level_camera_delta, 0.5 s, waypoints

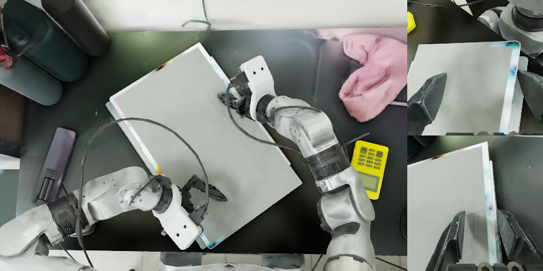R -2 820 218, -64 62 45, 75 41 51, 37. L -42 790 -31, 68 67 -29, -63 34 -70, 82. Camera 847, -6 99 15, 100 6 0

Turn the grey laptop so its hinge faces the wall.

R481497493498496503499 L514496501499500497499
